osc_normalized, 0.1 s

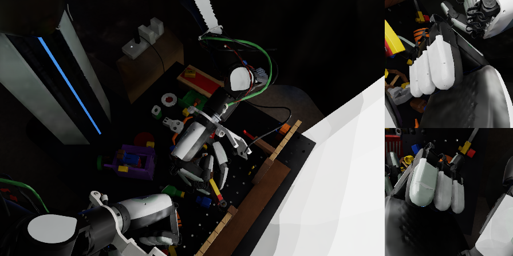R 558 -242 116, 17 -40 -90, 5 -91 41, 61, tips 37 114 71, 39 29 79, 24 75 5, 40 72 -8, 55 71 -20. L 569 -59 92, 57 -25 -78, -43 -90 -2, 7, tips 19 -88 77, 18 -54 79, 14 -73 18, 31 -74 7, 48 -74 -3. Camera 628 -214 665, -28 38 -88, 80 59 0

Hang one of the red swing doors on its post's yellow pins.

[0.000, 0.000, 0.000, 0.000, 0.000, 0.000, -0.41, 0.000, 0.000, 0.000, 0.000, 0.000, 0.000, 0.000, 0.000, 0.000, 0.000, 0.000, 0.000, 0.000, 0.000, 0.000, 0.003, -0.003, -0.009, 0.001, -0.003, 0.005, 1.00, 0.000, 0.000, 0.000, 0.000, 0.000, 0.000, 0.000, 0.000, 0.000, 0.000, 0.000, 0.000, 0.000, 0.000, 0.000]
